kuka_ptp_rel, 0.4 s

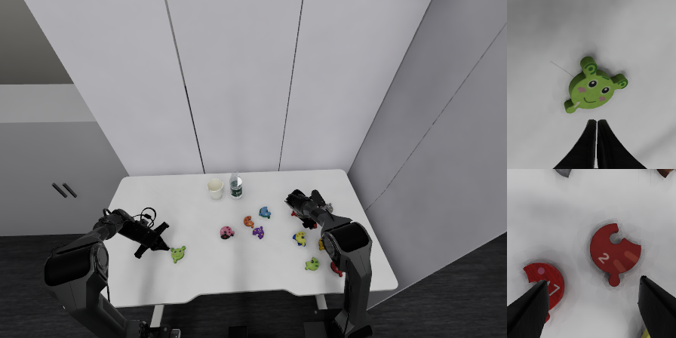R joints 18 117 -76 -32 54 108, 408 -281 60, 24 -40 -88, -94 -31 -12, 65. L joints 17 104 -58 -30 63 -8, 291 290 71, -3 -47 -88, 68 -66 33, 0. Camera -81 -15 880, 69 -4 -72, -5 -100 1

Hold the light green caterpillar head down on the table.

R: PTP_REL {A1 0.00, A2 2.11, A3 -0.90, A4 -0.94, A5 1.30, A6 3.47}
R: GRIP(63.9)
